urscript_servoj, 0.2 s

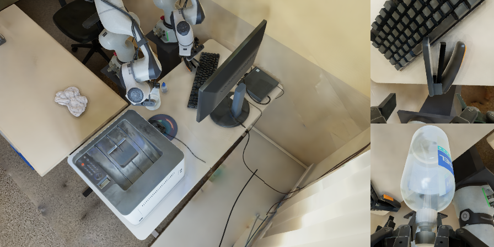R joints 2 -6 -32 -138 12 91 18, 276 -281 214, -44 54 -72, -77 -63 0, 32. L joints -6 -18 -30 -164 3 128 -26, 239 100 113, -16 35 -92, -19 -93 -31, 87. Camera 1007 -816 1449, -30 35 -89, 75 67 0
servoj([0.0395, -0.1074, -0.5587, -2.4165, 0.2157, 1.5878, 0.3096]) # right
rq_move(162) # right
servoj([-0.1112, -0.3117, -0.5269, -2.8543, 0.0554, 2.2288, -0.4621]) # left
rq_move(2) # left

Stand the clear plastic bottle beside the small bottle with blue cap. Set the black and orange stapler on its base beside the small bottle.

servoj([0.0379, -0.1190, -0.5585, -2.4342, 0.2041, 1.6076, 0.3060]) # right
rq_move(237) # right
rq_move(1) # left
